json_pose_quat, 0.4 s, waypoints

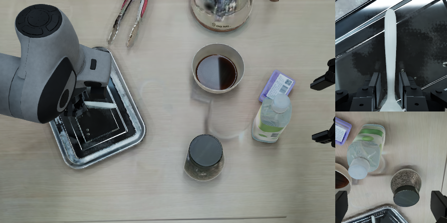R 349 -287 238, 3 40 -92, -99 10 1, 85. L 458 155 23, 0 0 -100, -100 7 0, 21. Camera 113 -34 893, 34 0 -94, -1 -100 0
{"right": {"position": [0.349, -0.287, 0.238], "rotation": [0.147, -0.656, 0.727, 0.139], "gripper": 0.085}, "left": {"position": [0.458, 0.155, 0.023], "rotation": [0.002, 0.681, -0.732, -0.001], "gripper": 0.021}}

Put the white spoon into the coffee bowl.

{"right": {"position": [0.374, -0.308, 0.159], "rotation": [0.279, -0.596, 0.709, 0.255]}, "left": {"position": [0.456, 0.155, 0.025], "rotation": [0.003, 0.681, -0.732, 0.000], "gripper": 0.000}}
